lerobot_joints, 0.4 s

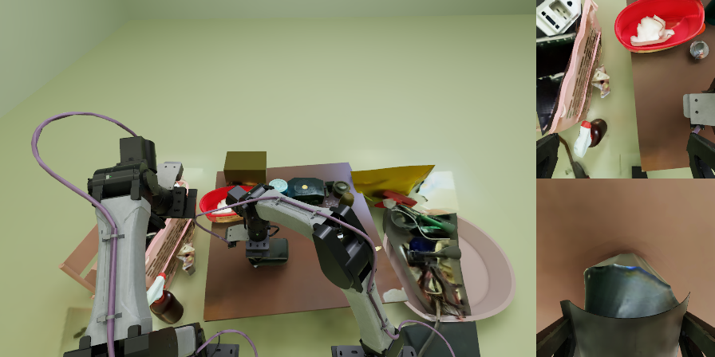R joints 47 123 102 -68 -1 -44, 283 79 84, 1 3 -100, 100 2 1, 67. L joints 13 73 92 -80 5 12, 268 277 313, 49 2 -87, 0 -100 -2, 88. Camera -122 32 818, 70 2 -72, 1 -100 -1
{"right_j1.pos": 47.0, "right_j2.pos": 122.8, "right_j3.pos": 101.9, "right_j4.pos": -67.6, "right_j5.pos": -0.8, "right_j6.pos": -44.1, "right_grip.pos": 75, "left_j1.pos": 12.8, "left_j2.pos": 72.9, "left_j3.pos": 91.6, "left_j4.pos": -79.8, "left_j5.pos": 5.1, "left_j6.pos": 11.9, "left_grip.pos": 98}

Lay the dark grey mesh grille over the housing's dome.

{"right_j1.pos": 46.3, "right_j2.pos": 121.9, "right_j3.pos": 106.3, "right_j4.pos": -73.0, "right_j5.pos": -0.9, "right_j6.pos": -43.9, "right_grip.pos": 99, "left_j1.pos": 12.8, "left_j2.pos": 72.9, "left_j3.pos": 91.6, "left_j4.pos": -79.8, "left_j5.pos": 5.1, "left_j6.pos": 11.9, "left_grip.pos": 100}
